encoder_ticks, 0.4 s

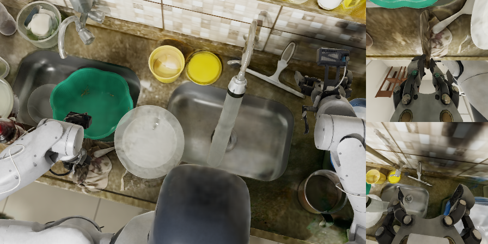R joints -19 -42 53 -109 -35 32 81, 554 -235 305, 78 14 -61, 17 -99 -1, 121. L joints 154 -10 -154 -135 2 36 -87, 211 357 88, -9 0 -100, 2 -100 0, 9. Camera 67 11 1407, 25 6 -97, 24 -97 0
1837,1575,2656,803,1646,2412,2966,121,3805,1938,295,515,2075,2456,1056,9

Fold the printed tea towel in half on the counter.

1837,1575,2656,803,1646,2412,2966,121,3811,2020,331,482,2019,2593,1144,0
